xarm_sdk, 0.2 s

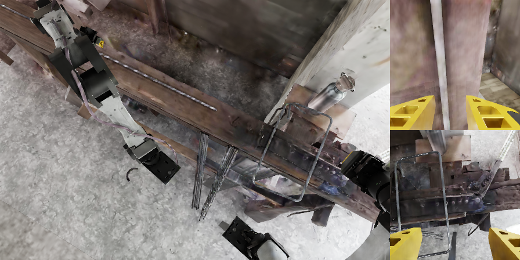R 279 -238 329, 55 6 -83, 9 -100 -1, 59. L 157 621 100, 35 4 -94, 91 20 35, 26. Camera -24 6 874, 22 19 -96, 65 -76 0
right.set_servo_cartesian([279.4, -238.1, 328.7, -179.5, -33.6, 5.1])
right.set_gripper_position(537)
left.set_servo_cartesian([156.9, 620.9, 99.5, 159.4, 2.1, 101.5])
left.set_gripper_position(232)

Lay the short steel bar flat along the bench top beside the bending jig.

right.set_servo_cartesian([279.7, -238.0, 328.8, -179.5, -33.6, 5.2])
right.set_gripper_position(541)
left.set_servo_cartesian([143.9, 617.1, 151.8, 156.3, -3.5, 101.5])
left.set_gripper_position(237)
